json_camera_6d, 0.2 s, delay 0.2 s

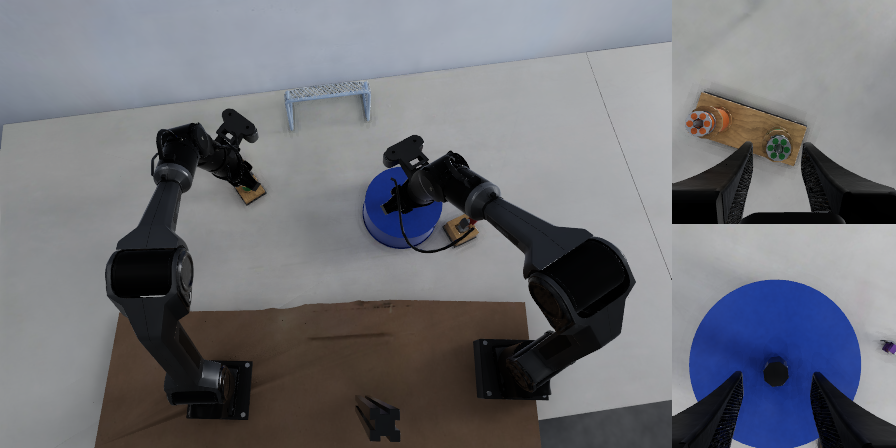R 151 -61 938, -14 7 99, 87 -47 15, 47. L -206 -116 981, 19 8 98, 78 59 -20, 37. Camera 991, -1 -33 -95
{"right": {"position": [0.151, -0.061, 0.938], "rotation": [-0.475, -0.880, -0.004, 0.869, -0.470, 0.154], "gripper": 0.047}, "left": {"position": [-0.206, -0.116, 0.981], "rotation": [0.596, -0.802, -0.049, 0.780, 0.592, -0.204], "gripper": 0.037}}

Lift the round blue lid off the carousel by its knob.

{"right": {"position": [0.148, -0.060, 0.940], "rotation": [-0.481, -0.877, -0.004, 0.866, -0.476, 0.155], "gripper": 0.046}, "left": {"position": [-0.206, -0.116, 0.981], "rotation": [0.596, -0.802, -0.049, 0.780, 0.592, -0.204], "gripper": 0.038}}
